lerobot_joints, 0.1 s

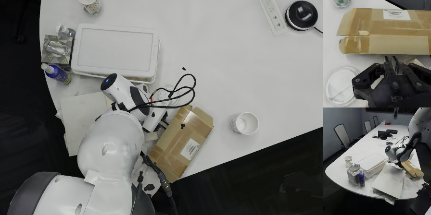R joints -4 56 5 -104 -57 127 -24, 505 -94 38, -21 -60 -77, -95 31 2, 16. Camera 464 -94 1011, 11 3 -99, 26 -96 0
{"j1.pos": -3.6, "j2.pos": 55.9, "j3.pos": 5.4, "j4.pos": -104.4, "j5.pos": -57.2, "j6.pos": 127.0, "j7.pos": -24.0, "grip.pos": 18}

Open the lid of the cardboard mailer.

{"j1.pos": -3.6, "j2.pos": 56.7, "j3.pos": 4.7, "j4.pos": -104.2, "j5.pos": -57.7, "j6.pos": 127.9, "j7.pos": -22.3, "grip.pos": 18}
